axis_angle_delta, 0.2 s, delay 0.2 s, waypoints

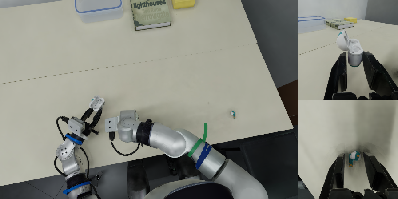R 256 91 13, -1 1 -100, 99 -15 -2, 27. L 339 198 84, 74 -67 -8, -67 -74 1, 21. Camera 151 52 762, 26 -6 -96, -23 -97 1

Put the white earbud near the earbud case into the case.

right position: 0.2 -0.2 0.0; rotation: -0.50 -0.87 -0.07 0.7; gripper: 2.1
left position: 0.0 0.0 0.0; rotation: -0.26 -0.14 0.96 0.2; gripper: 0.0
